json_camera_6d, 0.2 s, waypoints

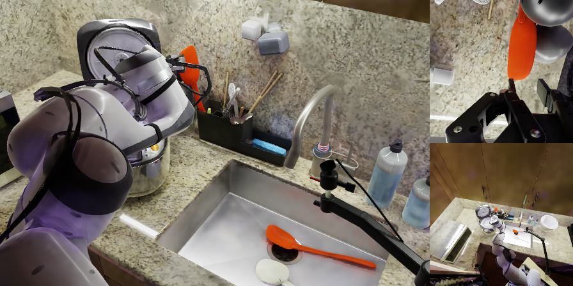R -108 -225 1127, 36 -44 82, -92 -2 39, 35. Camera 1004, 0 -79 -62
{"arm": {"position": [-0.108, -0.225, 1.127], "rotation": [0.153, 0.896, 0.416, -0.921, -0.024, 0.389], "gripper": 0.035}}

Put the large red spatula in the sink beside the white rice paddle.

{"arm": {"position": [-0.102, -0.214, 1.120], "rotation": [0.124, 0.911, 0.393, -0.932, -0.029, 0.362], "gripper": 0.035}}
